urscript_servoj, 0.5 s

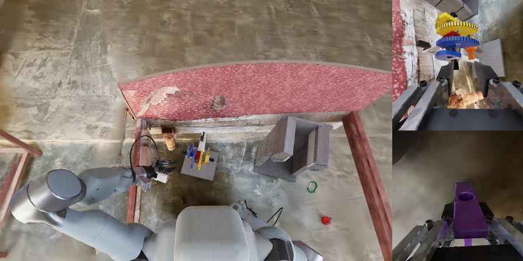R joints -77 51 -15 106 -71 -2 -68, 126 -168 26, -5 3 -100, 70 72 -2, 22. L joints 87 59 -13 -134 -28 -24 -22, 351 127 465, 38 -66 -65, -72 23 -66, 30. Camera 53 30 1549, 40 -1 -91, -1 -100 0
servoj([-1.3369, 0.8946, -0.2641, 1.8468, -1.2321, -0.0304, -1.1950]) # right
rq_move(200) # right
servoj([1.5193, 1.0287, -0.2190, -2.3459, -0.4898, -0.4207, -0.3814]) # left
rq_move(179) # left

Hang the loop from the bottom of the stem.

servoj([-1.3167, 0.9058, -0.2586, 1.8733, -1.2246, -0.0339, -1.2404]) # right
rq_move(255) # right
rq_move(178) # left
